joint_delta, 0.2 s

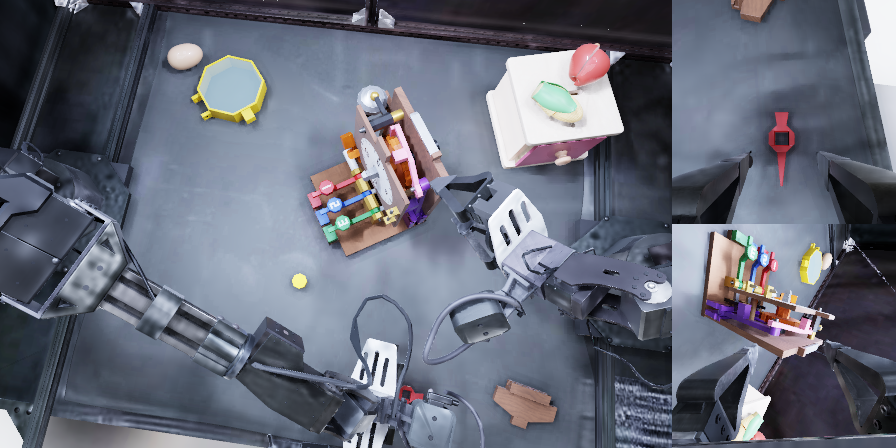R joints 21 -24 41 -55 54 -9, 27 -127 225, 48 62 -62, 32 53 78, 67. L joints -23 40 -18 14 39 -27, -218 -110 43, -5 -50 -87, -99 10 0, 50. Camera -128 -18 718, 23 4 -97, 13 -99 -1

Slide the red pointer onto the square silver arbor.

R500500500500500500501 L502515487499498502502
